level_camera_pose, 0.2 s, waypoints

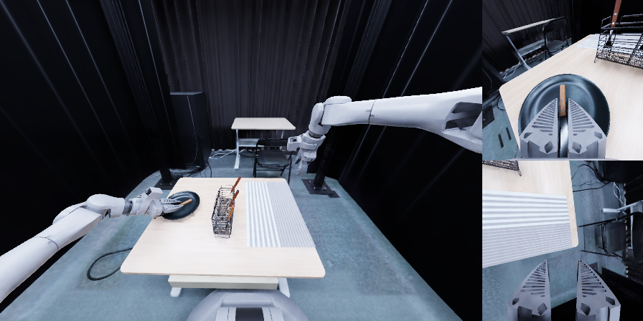R 311 408 628, 2 93 36, 15 -36 92, 73. L -352 595 536, 49 63 60, 67 17 -72, 23. Base. Camera 626, 0 50 87, 100 0 0
R578602407502593536515464592073 L412649384549563560567517428023 B500500500

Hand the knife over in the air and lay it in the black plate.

R578602407502593536515464592074 L412647385549563561567517428031
